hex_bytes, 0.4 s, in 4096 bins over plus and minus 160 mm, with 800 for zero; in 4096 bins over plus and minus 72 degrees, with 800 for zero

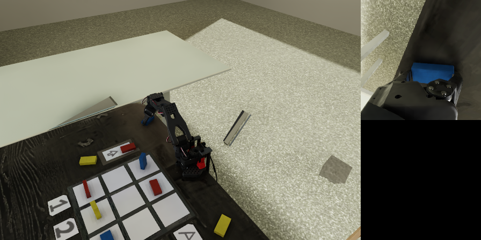R -136 688 847, -17 92 35, -54 21 -82, 60. Camera 703, 0 64 77, 100 0 0

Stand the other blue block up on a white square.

7C983C7A37EF80C827D52
